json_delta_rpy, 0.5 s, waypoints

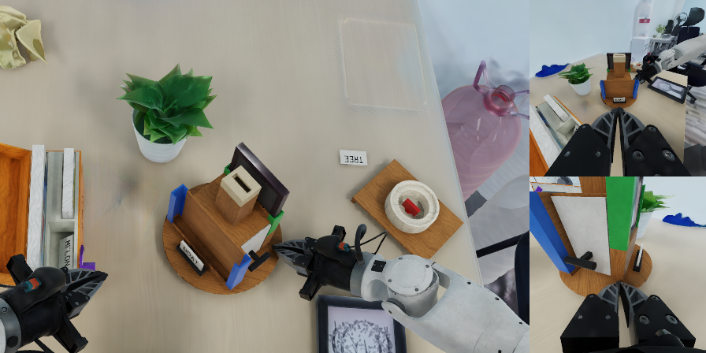R 448 -98 28, 48 73 -49, 83 -55 0, 0. L 334 218 230, 50 -71 -50, -82 -58 0, 0. Camera 11 193 1170, 45 -21 -87, -9 -98 19

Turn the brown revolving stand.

{"right": {"position": {"x": 42.8, "y": -5.8, "z": -2.0}, "rotation": {"roll": -0.4, "pitch": 0.1, "yaw": 5.8}}, "left": {"position": {"x": -0.1, "y": 0.2, "z": -0.1}}}
